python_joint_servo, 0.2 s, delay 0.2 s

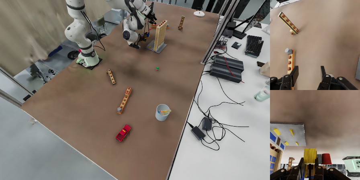R joints 9 17 33 -139 114 146 23, 341 -75 110, 2 83 -56, -100 1 -2, 26. L joints -30 10 -34 -132 52 110 -107, 352 206 174, 51 50 -70, 30 -87 -39, 50. Camera 850 -1135 850, -29 50 -82, 87 49 -1
right.servo_j([0.159, 0.301, 0.580, -2.432, 1.986, 2.552, 0.394])
right.gripper.move(0.026)
left.servo_j([-0.532, 0.176, -0.588, -2.298, 0.912, 1.912, -1.863])
left.gripper.move(0.050)

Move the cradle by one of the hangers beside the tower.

right.servo_j([0.199, 0.452, 0.555, -2.268, 2.020, 2.650, 0.383])
right.gripper.move(0.000)
left.servo_j([-0.479, 0.214, -0.510, -2.267, 0.882, 1.864, -2.009])
